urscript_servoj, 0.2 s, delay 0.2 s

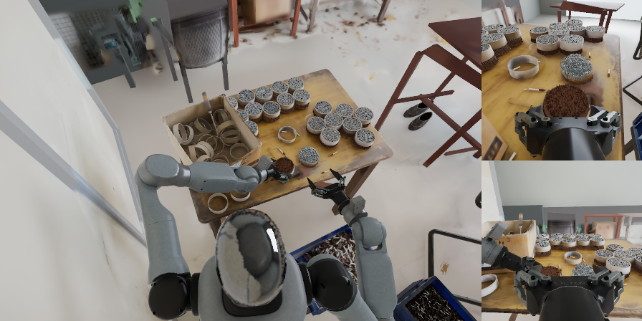R joints -97 59 72 135 44 -32 -23, 417 -316 162, 92 29 -25, 29 -96 -1, 101. L joints 139 80 -85 -94 -113 2 -21, 537 -213 21, 46 -64 -62, -81 -58 0, 100. Camera -108 15 1159, 53 -3 -85, -9 -100 -3
servoj([-1.7005, 1.0365, 1.2570, 2.3528, 0.7712, -0.5548, -0.4063]) # right
rq_move(0) # right
servoj([2.4224, 1.3936, -1.4897, -1.6319, -1.9728, 0.0308, -0.3608]) # left
rq_move(3) # left

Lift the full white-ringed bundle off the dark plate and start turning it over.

servoj([2.4230, 1.3923, -1.4908, -1.6312, -1.9721, 0.0315, -0.3601]) # left
rq_move(98) # left
